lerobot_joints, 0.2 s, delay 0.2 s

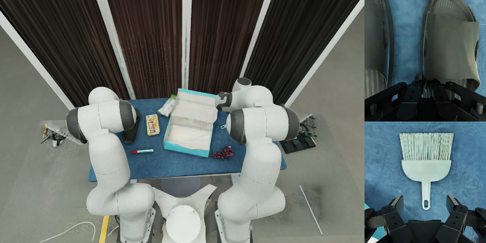R joints 10 21 -13 -125 7 145 14, 561 -289 97, 0 -2 -100, -92 -39 1, 70. L joints 6 26 11 -130 -36 159 -1, 527 423 42, 16 -9 -98, 7 -99 10, 7. Camera -149 8 1164, 53 2 -85, 2 -100 0
{"right_j1.pos": 9.5, "right_j2.pos": 20.9, "right_j3.pos": -13.3, "right_j4.pos": -124.8, "right_j5.pos": 6.7, "right_j6.pos": 144.8, "right_j7.pos": 13.7, "right_grip.pos": 82, "left_j1.pos": 5.7, "left_j2.pos": 25.8, "left_j3.pos": 11.1, "left_j4.pos": -129.6, "left_j5.pos": -36.0, "left_j6.pos": 159.2, "left_j7.pos": -0.6, "left_grip.pos": 8}

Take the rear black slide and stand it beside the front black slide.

{"right_j1.pos": 9.7, "right_j2.pos": 20.0, "right_j3.pos": -13.2, "right_j4.pos": -126.3, "right_j5.pos": 7.5, "right_j6.pos": 145.8, "right_j7.pos": 13.6, "right_grip.pos": 83, "left_j1.pos": 6.5, "left_j2.pos": 27.3, "left_j3.pos": 9.9, "left_j4.pos": -128.3, "left_j5.pos": -36.8, "left_j6.pos": 160.8, "left_j7.pos": 0.6, "left_grip.pos": 0}
